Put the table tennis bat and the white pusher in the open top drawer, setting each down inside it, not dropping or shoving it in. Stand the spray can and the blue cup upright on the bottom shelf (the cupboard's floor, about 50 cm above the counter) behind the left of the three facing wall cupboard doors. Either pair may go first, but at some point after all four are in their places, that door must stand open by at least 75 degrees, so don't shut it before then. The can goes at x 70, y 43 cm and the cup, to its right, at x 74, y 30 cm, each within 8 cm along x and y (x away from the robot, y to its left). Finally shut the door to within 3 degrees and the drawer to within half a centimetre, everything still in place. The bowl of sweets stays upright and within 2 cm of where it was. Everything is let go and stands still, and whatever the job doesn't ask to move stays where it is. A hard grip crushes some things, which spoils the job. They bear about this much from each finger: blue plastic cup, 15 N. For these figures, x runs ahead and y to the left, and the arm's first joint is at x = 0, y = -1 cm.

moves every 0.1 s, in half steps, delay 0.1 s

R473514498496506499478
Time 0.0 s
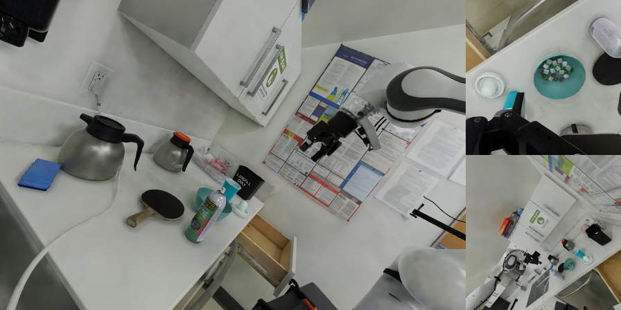C508 R564492405484597516418496443089e662439312

R447526496491512495478
R436530494489514496480
R420538494487514494490
R414544493485516494500
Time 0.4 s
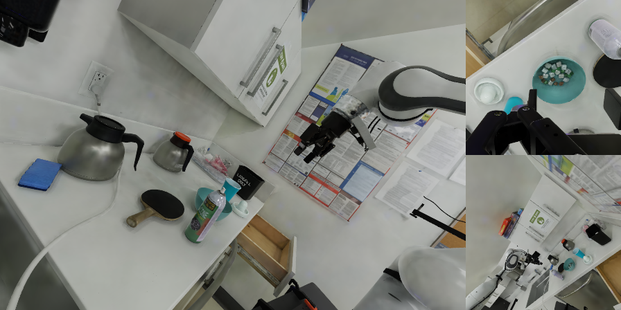C508 R559497403487598513415496447067e658437316

R410548494483518495500
R431534497487514496500
R431536497487514496500
R428536495488516498500
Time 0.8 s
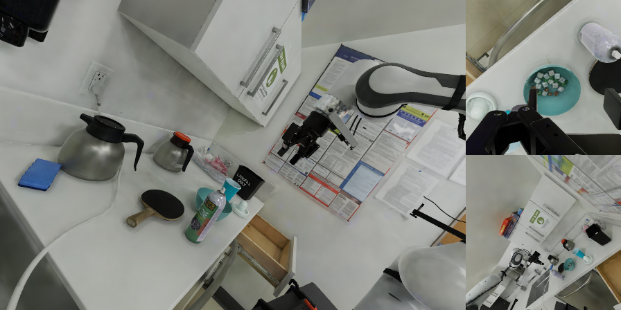C508 R550503402492599508412497453067e650433322

R418544493485518496500
R434532494489514498500
R430536495488514498500
R426538495488516498500
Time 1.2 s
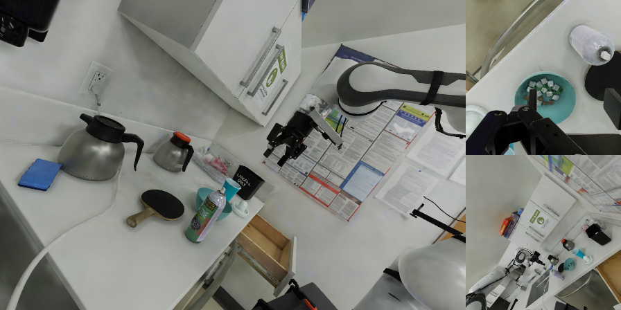C508 R541510400495600504409497458067e643430329

R418544491486518498500
R434532494488514500500
R430538495490516500500
R429540497491518497500
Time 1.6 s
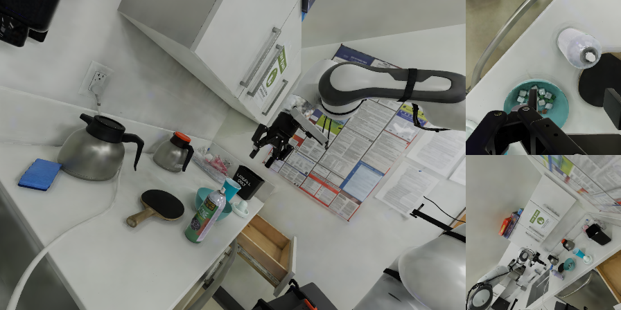C508 R532516398497600499407497465067e635429336

R418548495491520497500
R435536498493514497500
R433538498493516497500
R431540499493518497500
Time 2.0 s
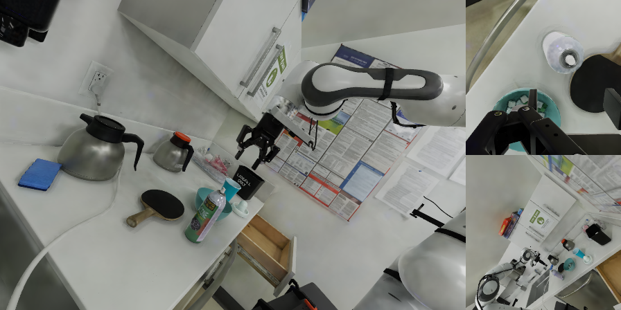C508 R522524396498600494404496473067e626429345

R422546496493520497500
R439534499495514497500
R435540498495514497500
R431542497496518499500
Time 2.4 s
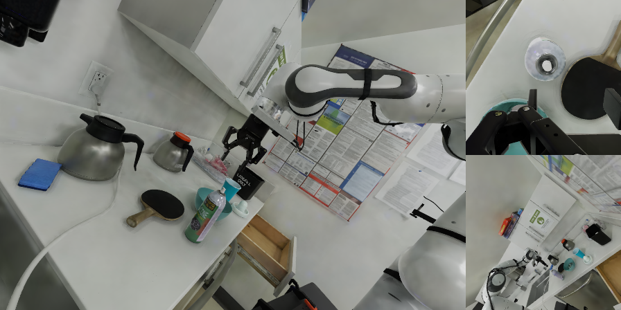C508 R514530394498600491402497480067e620431351

R422550492494520499500
R438538494496514499500
R436544492496516499500
R432548492496518499500
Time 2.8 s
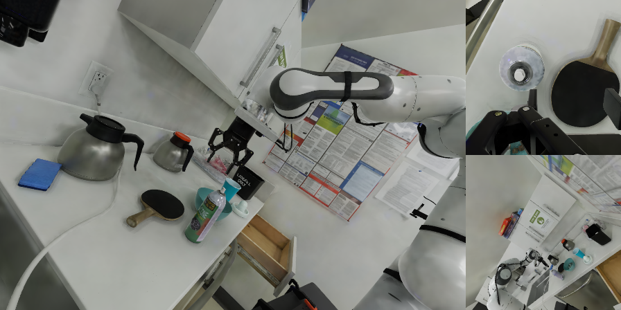C508 R505538392498599487401497489067e612434358

R423556490495520497500
R440544493498516498500
R440552493498516498500
R441558495498518498500
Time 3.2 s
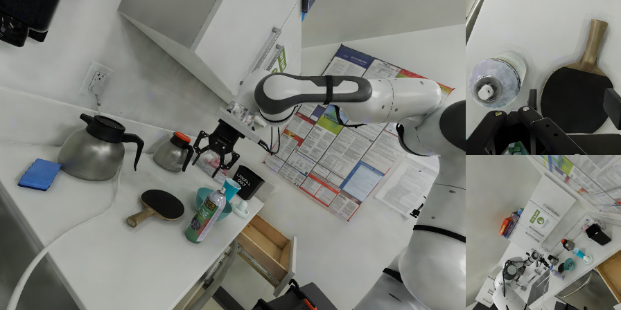C508 R498544390498599484400497497067e606437364

R436566494498520498500
R449552498500516498500
R449560498500514498500
R449564500500516498500
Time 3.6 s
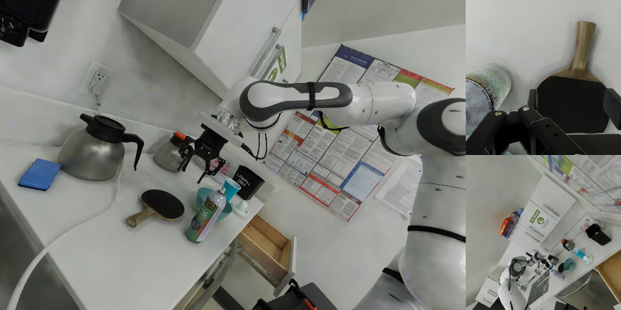C508 R491554388497598482400498506067e598443369

R447574498500518498500
R458558501502514498500
R457564499502512498500
R459564498502512498500
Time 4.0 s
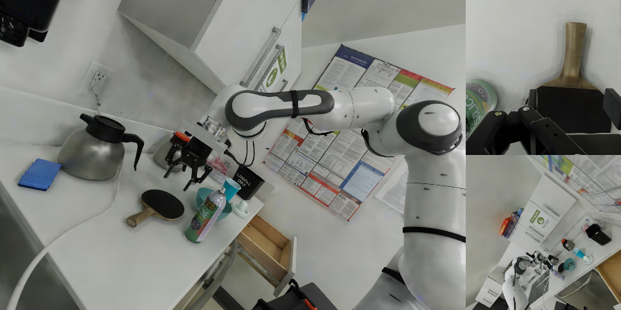C508 R486563387496598480401499512067e592447372

R459566496502512500500
R463560498502510500500
R473554496502508500500
R479542497502506498500
